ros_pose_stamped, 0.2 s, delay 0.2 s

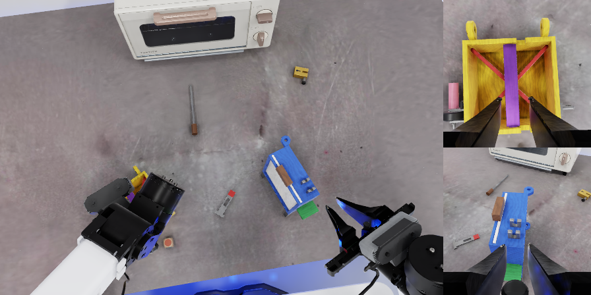R 226 -197 191, 79 38 -48, 43 -90 0, 21. L 289 162 87, 38 20 -90, 46 -89 0, 26. Camera 153 10 764, 34 -4 -94, -14 -99 0
right_pose: {position: {x: 0.2257, y: -0.1969, z: 0.1906}, orientation: {x: -0.840, y: -0.191, z: -0.495, w: 0.114}}
right_gripper: {position: 0.0206}
left_pose: {position: {x: 0.2892, y: 0.1617, z: 0.0865}, orientation: {x: -0.948, y: -0.234, z: -0.212, w: 0.052}}
left_gripper: {position: 0.0263}

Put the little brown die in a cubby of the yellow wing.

right_pose: {position: {x: 0.2259, y: -0.1968, z: 0.1905}, orientation: {x: -0.840, y: -0.192, z: -0.495, w: 0.114}}
right_gripper: {position: 0.0201}
left_pose: {position: {x: 0.2357, y: 0.1289, z: 0.0881}, orientation: {x: -0.995, y: -0.082, z: -0.057, w: 0.017}}
left_gripper: {position: 0.0410}
